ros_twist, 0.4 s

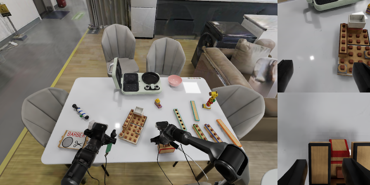R 277 -94 64, 21 2 -98, 8 -100 0, 43. L 278 228 221, 82 -15 -55, -26 -96 -13, 75. Camera -74 79 875, 69 -4 -73, -3 -100 2

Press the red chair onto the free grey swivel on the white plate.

right_twist: {linear: {x: -0.007, y: -0.055, z: 0.100}, angular: {x: 0.15, y: -0.23, z: 0.11}}
right_gripper: {position: 0.044}
left_twist: {linear: {x: 0.099, y: -0.085, z: -0.043}, angular: {x: 0.22, y: -0.16, z: -0.37}}
left_gripper: {position: 0.075}
